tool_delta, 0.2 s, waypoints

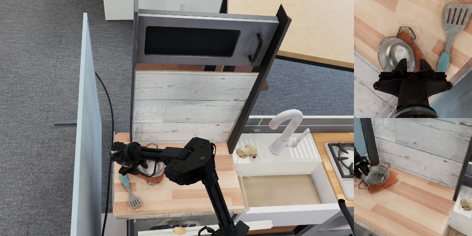R 2 875 468, 37 91 20, -77 42 -49, 26. Camera 913, 10 79 60, 99 -13 0

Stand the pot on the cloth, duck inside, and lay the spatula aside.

R529451476486506538506
